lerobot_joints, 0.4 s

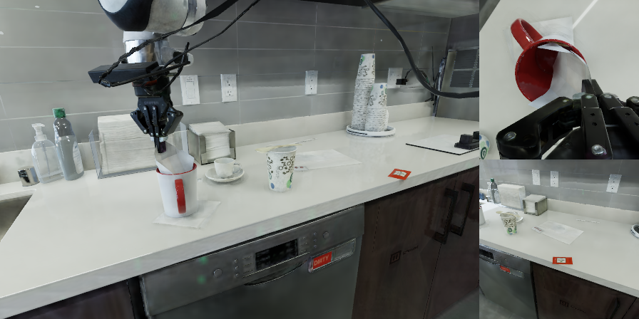R joints 17 33 16 -76 -11 109 80, 633 344 156, 0 0 -100, 73 68 0, 2. Camera 37 400 302, 88 -37 -31, -40 -92 -4
{"j1.pos": 17.0, "j2.pos": 32.7, "j3.pos": 16.1, "j4.pos": -76.4, "j5.pos": -10.6, "j6.pos": 108.9, "j7.pos": 80.3, "grip.pos": 2}

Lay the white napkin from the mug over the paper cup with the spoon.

{"j1.pos": 16.8, "j2.pos": 30.0, "j3.pos": 16.4, "j4.pos": -73.9, "j5.pos": -9.8, "j6.pos": 104.6, "j7.pos": 79.7, "grip.pos": 0}
